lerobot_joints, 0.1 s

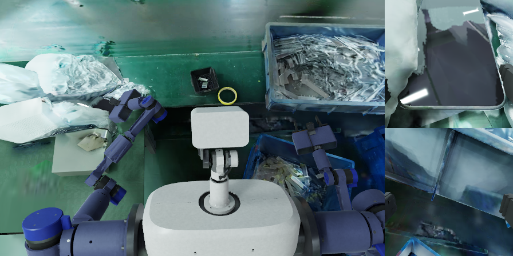R joints -84 68 107 -133 20 28 -10, 437 -435 95, 93 -1 -37, 10 -95 29, 82. L joints 6 94 -46 -60 21 105 -95, 561 412 35, 24 67 -70, 90 -42 -10, 73. Camera 14 59 1218, 35 -1 -94, -4 -100 -1
{"right_j1.pos": -84.0, "right_j2.pos": 68.2, "right_j3.pos": 107.4, "right_j4.pos": -132.6, "right_j5.pos": 20.2, "right_j6.pos": 27.6, "right_j7.pos": -10.3, "right_grip.pos": 100, "left_j1.pos": 5.8, "left_j2.pos": 94.1, "left_j3.pos": -46.2, "left_j4.pos": -59.5, "left_j5.pos": 21.4, "left_j6.pos": 104.8, "left_j7.pos": -95.1, "left_grip.pos": 89}

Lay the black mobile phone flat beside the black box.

{"right_j1.pos": -84.0, "right_j2.pos": 68.2, "right_j3.pos": 107.4, "right_j4.pos": -132.6, "right_j5.pos": 20.2, "right_j6.pos": 27.6, "right_j7.pos": -10.3, "right_grip.pos": 100, "left_j1.pos": 6.3, "left_j2.pos": 94.6, "left_j3.pos": -44.6, "left_j4.pos": -60.4, "left_j5.pos": 23.3, "left_j6.pos": 106.3, "left_j7.pos": -96.2, "left_grip.pos": 38}
